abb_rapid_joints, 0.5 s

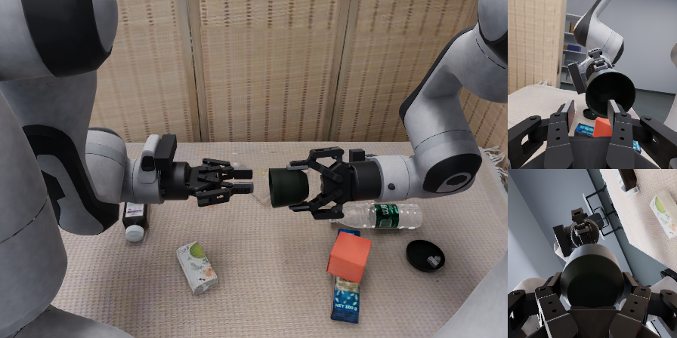R joints 21 7 -30 -152 79 84 -88, 351 -53 236, -5 100 -2, -43 -4 -90, 67. L joints -19 10 26 -149 -84 85 104, 379 41 230, -1 -100 -3, -99 0 15, 40. Camera -156 42 725, 75 -3 -66, -4 -100 0
T_ROB_R: MoveAbsJ [20.9,6.8,-30.5,-151.8,79.4,83.6,-87.8], vmax, fine, tool0;
T_ROB_R: g_MoveTo 67.4;
T_ROB_L: MoveAbsJ [-19.1,9.5,25.8,-149.1,-84.4,85.0,104.4], vmax, fine, tool0;
T_ROB_L: g_MoveTo 39.8;

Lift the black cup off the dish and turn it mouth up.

T_ROB_R: MoveAbsJ [21.5,7.2,-30.6,-151.5,80.5,82.2,-88.4], vmax, fine, tool0;
T_ROB_R: g_MoveTo 27.4;
T_ROB_L: MoveAbsJ [-19.2,11.0,25.4,-147.6,-86.1,82.8,105.7], vmax, fine, tool0;
T_ROB_L: g_MoveTo 40.0;
